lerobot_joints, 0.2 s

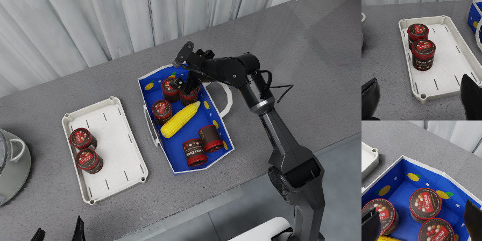R joints 2 121 -133 23 63 -30, 550 -168 200, 63 39 -67, 58 -81 6, 79. L joints -9 48 -50 -9 36 7, 271 236 213, 85 -18 -49, -21 -98 -2, 75. Camera 162 -7 793, 39 -15 -91, -39 -92 -1
{"right_j1.pos": 1.7, "right_j2.pos": 120.7, "right_j3.pos": -133.2, "right_j4.pos": 22.7, "right_j5.pos": 63.0, "right_j6.pos": -29.9, "right_grip.pos": 80, "left_j1.pos": -9.0, "left_j2.pos": 48.1, "left_j3.pos": -50.4, "left_j4.pos": -9.5, "left_j5.pos": 35.6, "left_j6.pos": 6.8, "left_grip.pos": 76}

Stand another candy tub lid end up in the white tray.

{"right_j1.pos": 1.7, "right_j2.pos": 120.9, "right_j3.pos": -133.0, "right_j4.pos": 22.8, "right_j5.pos": 62.7, "right_j6.pos": -29.8, "right_grip.pos": 80, "left_j1.pos": -9.4, "left_j2.pos": 49.5, "left_j3.pos": -50.3, "left_j4.pos": -9.6, "left_j5.pos": 37.0, "left_j6.pos": 6.4, "left_grip.pos": 76}
